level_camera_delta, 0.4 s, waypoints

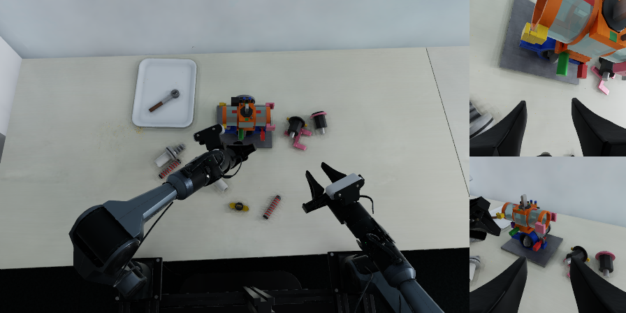R 217 786 243, -44 25 86, 89 1 45, 41. L 7 864 328, 26 80 55, 88 -42 20, 51. Camera 993, 1 94 34, 100 -1 0

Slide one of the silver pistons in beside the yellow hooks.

R500500500500500500501 L437563389475468446501
